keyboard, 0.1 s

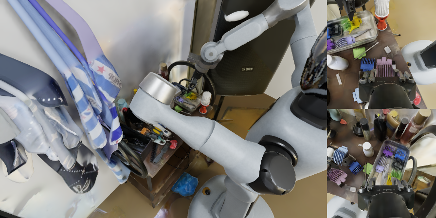R 150 783 811, -25 96 13, 33 -5 94, 46. L 73 854 642, 32 93 19, 51 0 -86, 49. Camera 917, 0 77 64, 100 0 0

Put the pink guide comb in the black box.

L> x14
